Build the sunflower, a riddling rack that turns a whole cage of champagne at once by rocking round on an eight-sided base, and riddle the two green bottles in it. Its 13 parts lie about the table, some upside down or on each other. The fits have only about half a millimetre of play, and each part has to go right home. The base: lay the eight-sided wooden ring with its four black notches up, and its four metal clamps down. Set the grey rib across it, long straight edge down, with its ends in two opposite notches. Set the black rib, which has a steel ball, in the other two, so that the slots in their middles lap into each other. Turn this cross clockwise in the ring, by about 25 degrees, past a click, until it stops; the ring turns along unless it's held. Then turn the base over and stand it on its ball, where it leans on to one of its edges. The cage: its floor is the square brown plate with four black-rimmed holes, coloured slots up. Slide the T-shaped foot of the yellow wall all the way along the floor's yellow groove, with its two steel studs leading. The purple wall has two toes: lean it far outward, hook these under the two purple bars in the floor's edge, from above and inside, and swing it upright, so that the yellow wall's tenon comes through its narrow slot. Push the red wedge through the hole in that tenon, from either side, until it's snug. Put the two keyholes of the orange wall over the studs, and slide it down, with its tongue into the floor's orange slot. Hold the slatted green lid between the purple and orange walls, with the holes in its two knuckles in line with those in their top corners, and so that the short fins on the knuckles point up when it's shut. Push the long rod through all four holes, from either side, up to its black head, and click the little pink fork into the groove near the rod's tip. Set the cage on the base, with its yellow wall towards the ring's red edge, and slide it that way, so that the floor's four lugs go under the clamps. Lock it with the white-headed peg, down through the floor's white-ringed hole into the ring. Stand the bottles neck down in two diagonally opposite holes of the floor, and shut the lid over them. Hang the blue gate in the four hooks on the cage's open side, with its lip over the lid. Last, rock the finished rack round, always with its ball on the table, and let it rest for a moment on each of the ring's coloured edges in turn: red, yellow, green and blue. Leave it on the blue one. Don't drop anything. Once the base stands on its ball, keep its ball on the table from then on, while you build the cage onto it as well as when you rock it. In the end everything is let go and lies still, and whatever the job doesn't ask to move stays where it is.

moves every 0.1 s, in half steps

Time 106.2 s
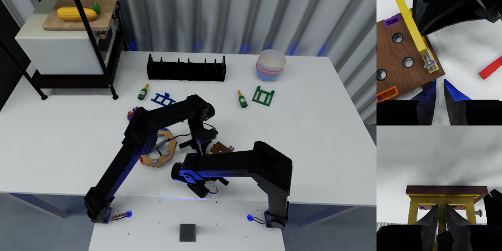C556 R532706342545571554424499565010 L519712353520587454409499458010

R488500512
R488500512
R491500507
R495498505
R495500505
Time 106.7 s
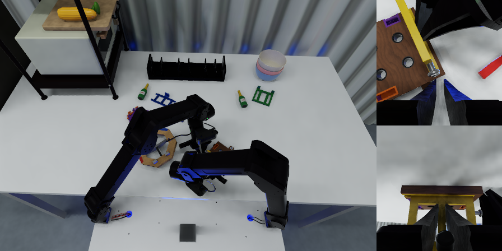C556 R531706343546571554424500565010 L519712353520587455409499458010

R495500505
R495498505
R495500505
R497500505
R498498502
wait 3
R498498502502500500514
R498498502502498498514
R498498502502500498512
R504500497
R505500495
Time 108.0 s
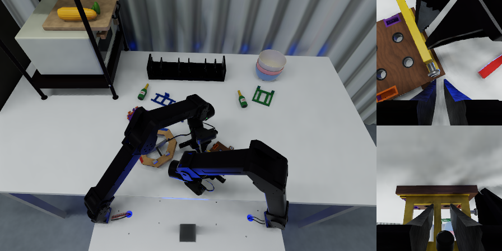C556 R530706344545570555424498565023 L519712353520587455409499458010

R505500495
R505500495
R494486485 L496480513
R484470472 L489458524
R479462465 L475452538499488504513
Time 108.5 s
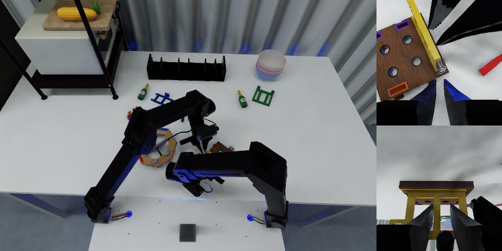C556 R527702341545570556423498564023 L519706356522587456410502457013

R481464464 L458460546500478512513
R493480477 L435470566501450522508
R502496488 L418474580502428530500
R507504495 L406476592505412534500
R503504495 L402478593507406533500
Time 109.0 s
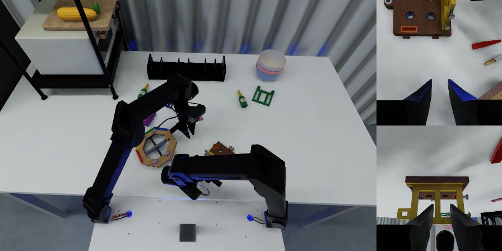C556 R525698338545570556423498564023 L504698372526591467440489421023

R503504495 L399482583506404531500
R503504495 L398486579506404527500
R504502497 L396492575505402523500
L393498572507402521500
L388502564507402519500
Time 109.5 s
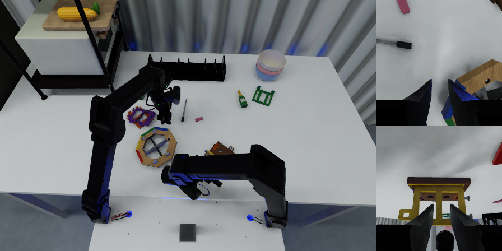C556 R525698338546570555424499565023 L480696387525596488513484402023

L387506560508402517500
L385510555510400515500
L384514549510400513500
L387514542512402510500
L390512536511406508500
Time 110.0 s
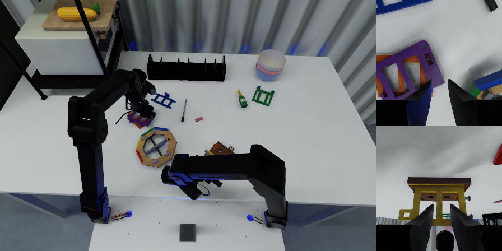C556 R525698338546570555424499565023 L455699394518598507578490438023

L413508528511426508500
L432504522511444507500
L462500518509470505500
L478496515509486505500
L488496512507496505500
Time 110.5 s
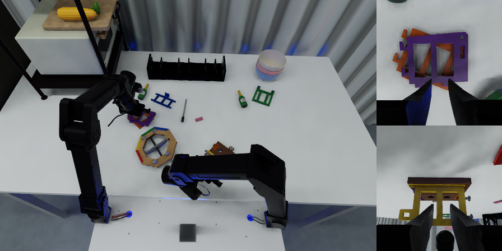C556 R526698338546570555424499565023 L446701396513598515593493464023

L488496512507498505500
L488496512505498505500
L487496510505498505500
L489496508505498505500
L493498505
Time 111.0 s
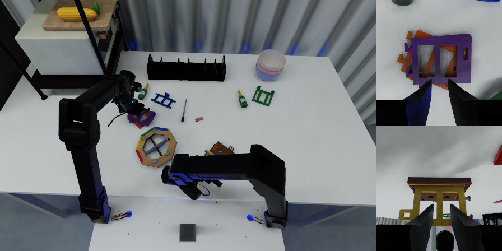C556 R526698338546570555424499565023 L445700397511598517593495464023

L498500502
L500500500
hold
L501518504
L503530508501500504500
L503532508
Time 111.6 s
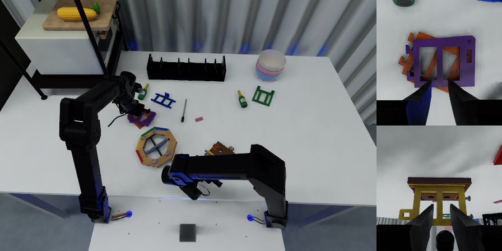C556 R526698338546570555424499565023 L445703398510598518593497464023

L503528506501500504500
L503524506
L503524506502500502500
L503522504
L503518504
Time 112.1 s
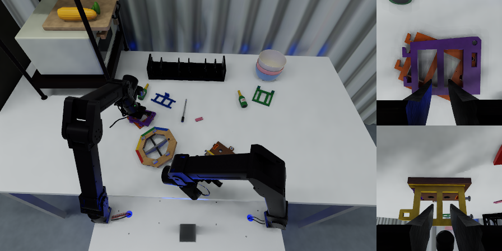C556 R526698338546570555424499565023 L445707399509598519593499464023

L503518504
L503520504
L502518502
L502512500
L502508500
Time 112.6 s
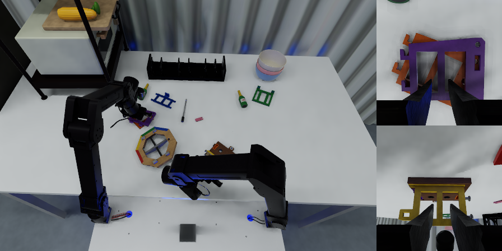C556 R526698338546570555424499565023 L445710400509598519593499465023

L504506499
L504506499
L502506498
L502506498
hold
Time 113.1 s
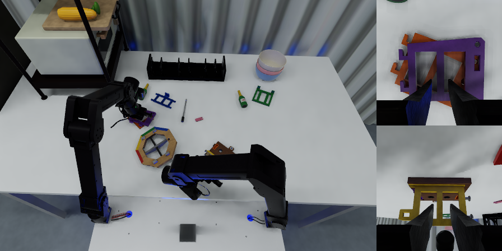C556 R526698338546570555424499565023 L445710400509598519593499464023

hold
L500502500500500502477
L500500500500500502477
L500500500498500500489
L500500500498500500492
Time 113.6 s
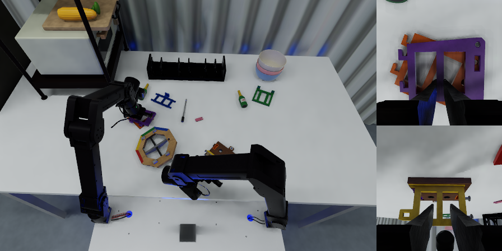C556 R526698338546570555424499565023 L445710400508598519593499464009

L500500500500500500492
L500500498500500500492
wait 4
R504476514498510512500 L504478499500502500492
R506454525495520525500 L510456499500504500492
R517416548495536547500 L542442498506516497492
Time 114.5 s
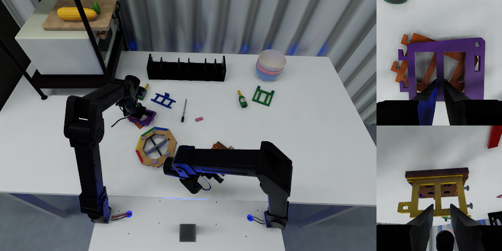C556 R527693341543576549431492572023 L447707399508598518593499463009

R527396559495544561500 L571438500513528494492
R538396569500550571500 L608436491519546491492
R540410571504550574500 L631430483520556487492
R541422577513546579500 L642426474524560484492
R540420585522544584500 L641426466524560484492
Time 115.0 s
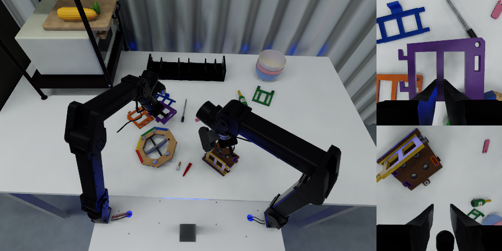C556 R539671357512591541478463590023 L473692395523594525573500432009

R549420588534540584500 L637432454526560484492
R559424589542538581500 L636436446526562484492
R571458571543536577500 L634444435528562482492
R579488556543534575500 L635454426527564480492
R547530505499528567500 L629466415529564478492
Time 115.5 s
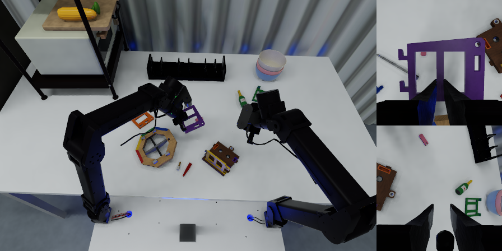C556 R558665370481576562535446577023 L504682378546585524533509406009

R512550468460522560500 L626474407529564476492
R485556437433520558500 L617480397529562476492
R485554421425524555500 L612482391529562474492
R481528420427528557500 L597482387528560472492
R479510426429532557500 L587482389528556472492
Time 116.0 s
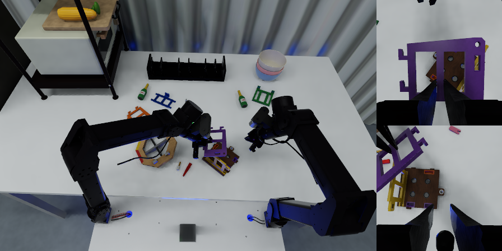C556 R558677354455586526563510577023 L527682351568573511489525404009

R476490433429536557500 L564480412523544477492
R475478439429538555500 L545478435517532479492
R473462449431540554500 L524480470510516486492
R474454459433542552500 L515482490505508489492
R480454475446536544500 L508482501503504492492
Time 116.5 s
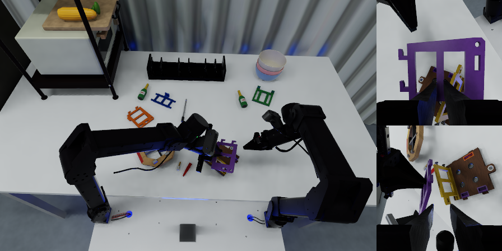C556 R553672341427568500565569532023 L534682340575566505475534409009

R484458486458528534500 L506484501501504494492
R489474495478516519500 L506484501501502494492
R494486501493506509500 L506486501
R499492504 L506488501
R499494506 L504492501
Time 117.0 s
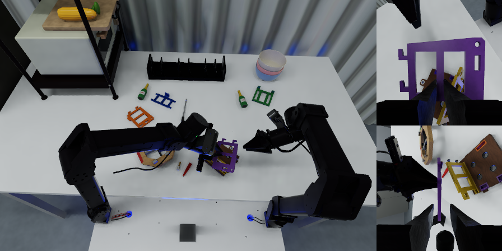C556 R552668339420560498559580514023 L534680340576565504475535410009

R499494506 L502494502
R499494508 L500496502
R499496506
R501498504
hold
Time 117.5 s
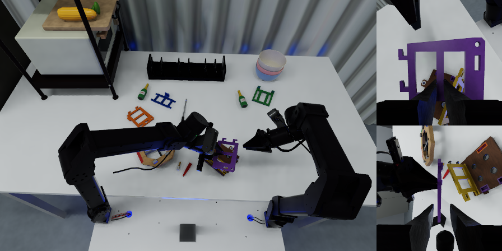C556 R552668340419559498558580515023 L534680341576564504475535410009

hold
hold
hold
R484508500
R472514502
R474516500
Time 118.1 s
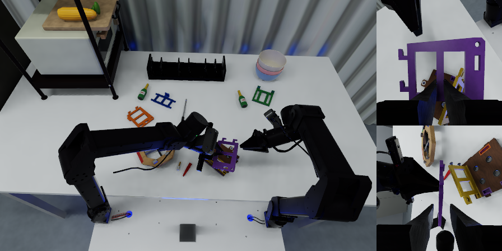C556 R549669340419559499558580517023 L534680341576564504475535410009

R478514501
R480514501
R482512501
R486512500
R486512498
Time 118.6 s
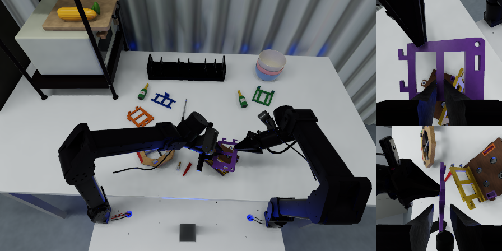C556 R545671340419559499558580516023 L534680341576564504475535410009

R486512498
R486512500
R490508499
R496506499
R498504498
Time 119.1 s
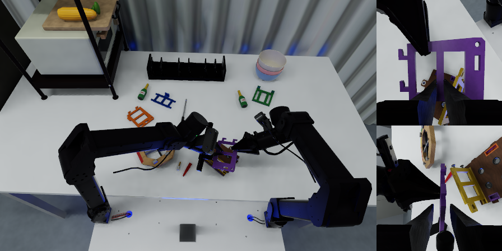C556 R543673340419559499558580516023 L534680341576564504475535410010

R500504498
hold
hold
hold
R500502498500500498477
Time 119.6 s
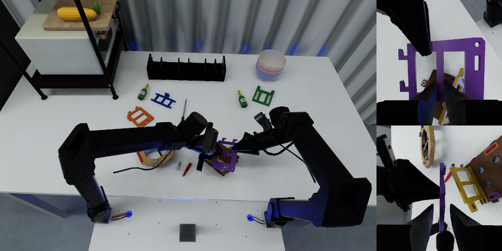C556 R543673340419559499558580516017 L534680341576564504475535410010

R500500500500500498477
R500502500500500498489
R500502500500500500495
R500502500500500500495
R500500500500500500495
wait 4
L502500500500500500515
L500500500500500500515
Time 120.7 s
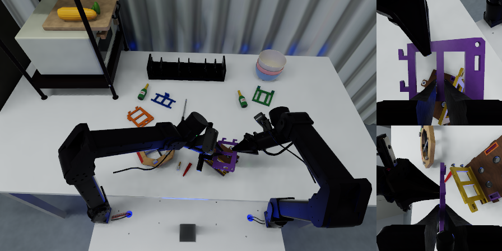C556 R542673340419559499558580515006 L534680341577564504475535410016

L500500500500500500512
hold
hold
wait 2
L490494499
L480486499
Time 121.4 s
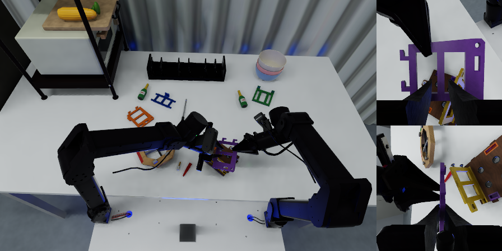C556 R543673340420559499558580515006 L534678341577564504475536410023

L470488500499496510524
L466496501497492519524
R525476490508500497495 L470528504498480541537
R550454483518500495495 L479554507500470557525
R590466467511514494495 L481582507511462575514
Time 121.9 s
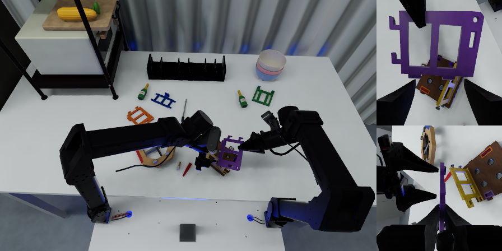C556 R549668339420560505560578519006 L530681342558580513478531407069

R617496455501524496495 L475592506518458586500
R614554447478540505495 L467574507536460586500
R595596444462548518495 L462554505548466584500
R540614480456544529495 L466524505557478575500
R492612517460536534495 L472506502560488564500
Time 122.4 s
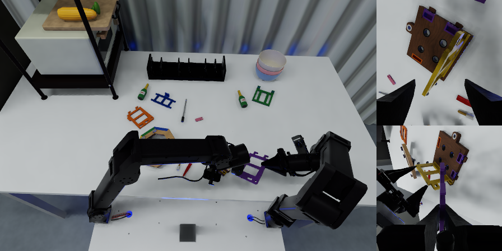C556 R568685331418554518551584480006 L528694341499587548476547415069

R464582544474522530495 L478492503547494546500
R454554547483510523495 L487488506537498531500
R468538533492504513495 L489492508521498517500
R486538514495504507495 L489496508512500510500
R497524505 L491500505505500505500
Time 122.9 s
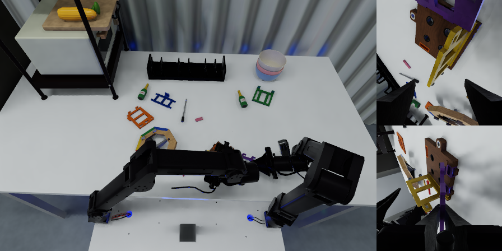C556 R562698338413547518540586468006 L527692341486576564468557424069

R496508501 L491500505505500505500
L493498505505500505500
R498498498 L493496505505500505500
R498498498 L494498503
R498496498 L496502503
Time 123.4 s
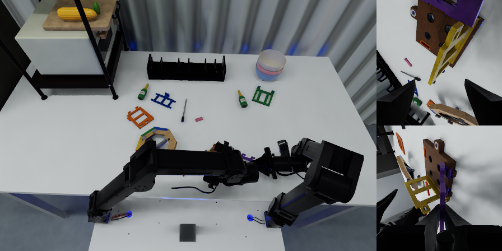C556 R562699338413547518540586468006 L526692341485575565467558426069

R498498498
hold
hold
hold
hold
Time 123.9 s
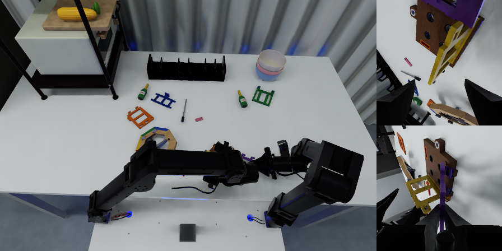C556 R562699338413546519539586468006 L526692341485574565467558426069

hold
R499496494
R499494490498504500495
R499494492
hold
hold
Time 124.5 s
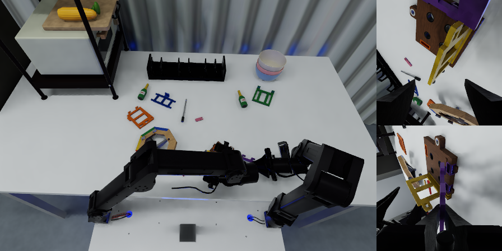C556 R561698337413546519538586466006 L526692341485574565467558426069

hold
R500504502
R500508502
R500512502
R500512502
R502512502
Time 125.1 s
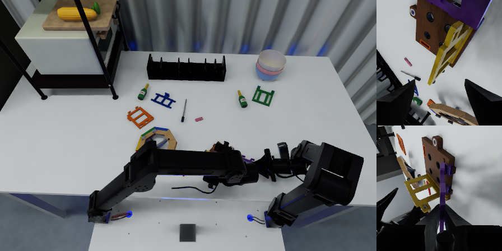C556 R561699337413545520537586465006 L526692341485574565467558426069

R502514502
R502512500
R504512499503496495495
R504512497501496494495
R506510497501496494495
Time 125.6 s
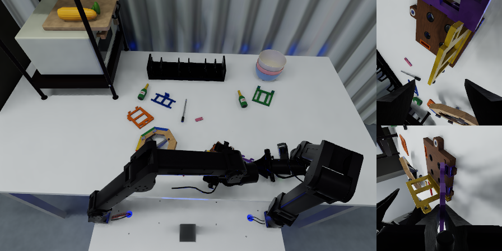C556 R561700337412543521535587466006 L526692341485574565467558426069

R506510497501498494495
R504510497501496494495
R504510497499498494495
R504510497499498494495
R504510497499498494495
R504508497499498494495
R504508497499498494495
R504508497
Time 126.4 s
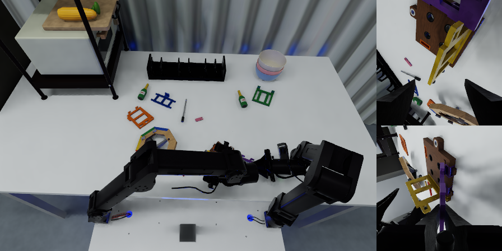C556 R561700337412543521535587467006 L526692341485574565467558426069

R504508497
R502506498
R502506498
R502506498
R502506498
R502506498
R502506498
R502506498
R502496498
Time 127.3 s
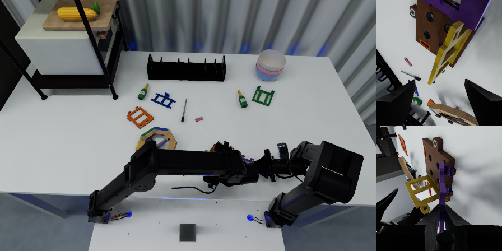C556 R561700337413544521536587467006 L526692341485574565467558426069

R502488498499498494495
R500488498
R496486501
R492484503499502510495
R492484503499502510495
